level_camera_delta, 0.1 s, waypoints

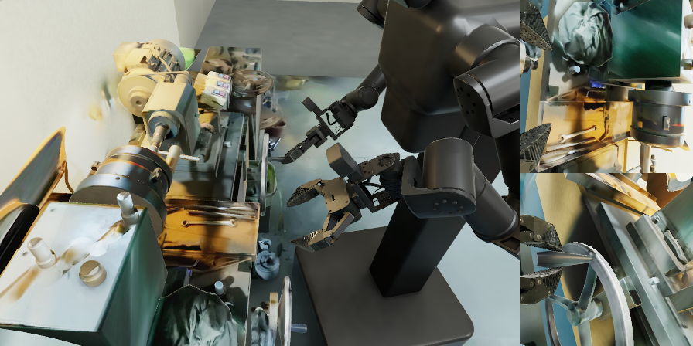R 99 799 912, -76 56 -32, 4 53 85, 24. L 60 594 464, -80 60 -1, -3 -2 100, 95. Camera 790, 1 68 73, 100 -2 0

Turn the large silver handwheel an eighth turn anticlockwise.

R498514475514500499490
